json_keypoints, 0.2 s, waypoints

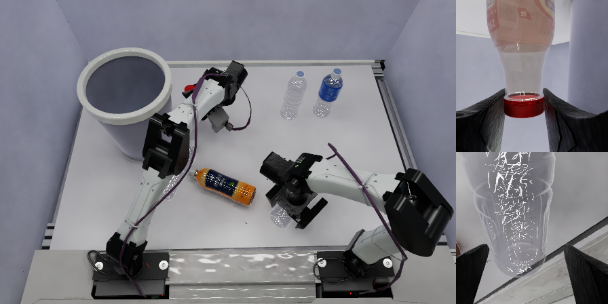R 138 -130 53, 7 -14 -99, -73 -68 4, 86. L 528 160 126, 45 53 -72, -72 69 6, 40. Camera -168 46 964, 49 -1 -87, -1 -100 0
{"right": {"points": [129.0, -113.6, 171.7, 176.5, -94.1, 51.1, 99.3, -166.3, 55.4]}, "left": {"points": [473.7, 95.8, 212.0, 506.6, 180.3, 127.9, 549.2, 138.9, 124.1]}}

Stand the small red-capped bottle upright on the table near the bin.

{"right": {"points": [134.6, -113.5, 142.5, 185.7, -93.9, 23.2, 108.7, -167.0, 25.5]}, "left": {"points": [471.4, 92.4, 214.1, 511.3, 169.2, 127.9, 544.5, 137.1, 126.9]}}
